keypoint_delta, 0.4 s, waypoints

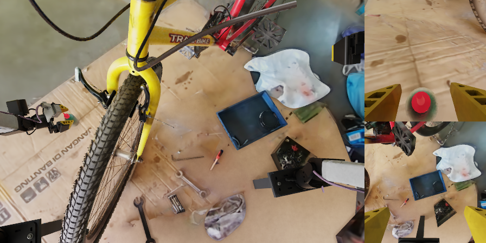R 451 404 328, -10 88 47, 98 0 20, 94. L -432 965 337, 76 48 43, 51 -3 -86, 62. Camera 1061, 8 94 32, 100 -9 0

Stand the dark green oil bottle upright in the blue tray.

R500500500 L492499501503500497499499505
